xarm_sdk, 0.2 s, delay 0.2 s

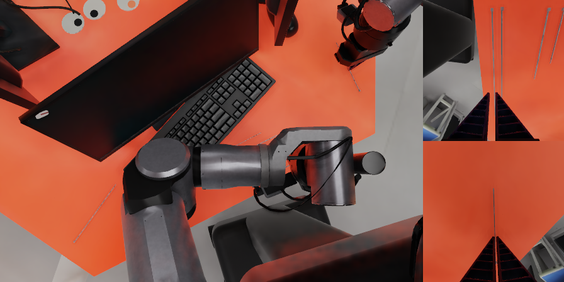R 367 -293 13, -9 -1 -100, 9 -100 0, 5. L 168 -64 60, 1 -2 -100, 99 16 0, 11. Camera 203 138 866, 10 -3 -99, -30 -95 0
right.set_servo_cartesian([367.3, -293.3, 12.6, -179.9, 5.1, 5.3])
right.set_gripper_position(41)
left.set_servo_cartesian([167.6, -64.4, 59.6, 179.7, 1.0, 99.1])
left.set_gripper_position(92)

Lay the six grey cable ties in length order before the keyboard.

right.set_servo_cartesian([366.9, -292.4, 15.2, -180.0, 5.3, 5.3])
right.set_gripper_position(0)
left.set_gripper_position(87)
